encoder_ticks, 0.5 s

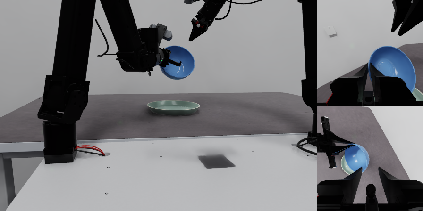R joints 28 99 106 -56 -4 -37, 400 -86 278, 53 37 -76, 81 -48 34, 46. L joints -41 103 42 67 -19 22, 403 33 213, 92 -37 10, -31 -88 -34, 6. Camera -495 183 196, 97 -15 -19, -16 -99 1
2364,3171,3251,1410,2001,1621,46,1581,3218,2530,2807,1837,2299,6

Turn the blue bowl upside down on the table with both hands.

2366,3198,3285,1382,2001,1617,46,1578,3227,2542,2823,1834,2307,0
